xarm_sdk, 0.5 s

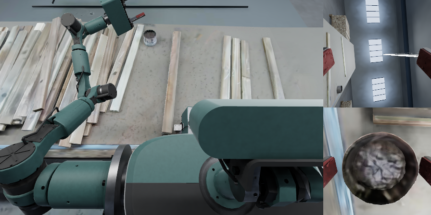R 220 8 44, 1 20 -98, 100 -7 0, 80. L 688 202 376, 40 -90 18, -8 16 98, 80. Camera -2 105 759, 45 0 -89, 0 -100 0
right.set_servo_cartesian([219.9, 8.2, 44.0, -179.8, -11.8, 86.2])
right.set_gripper_position(789)
left.set_servo_cartesian([688.3, 202.5, 376.3, 79.6, -0.5, 24.1])
left.set_gripper_position(791)

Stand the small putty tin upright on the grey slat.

right.set_servo_cartesian([220.4, 9.6, 38.9, -180.0, -11.9, 86.0])
right.set_gripper_position(790)
left.set_servo_cartesian([687.1, 197.5, 371.5, 80.3, -0.3, 23.5])
left.set_gripper_position(793)
